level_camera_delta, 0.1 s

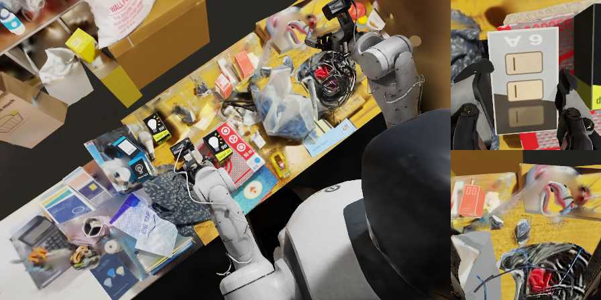R 288 802 545, -42 57 70, 85 -2 52, 120. L -109 995 166, -29 85 43, 83 1 55, 52. Camera 1129, -1 98 21, 100 1 0

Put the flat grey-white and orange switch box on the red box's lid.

L527501478500501499478
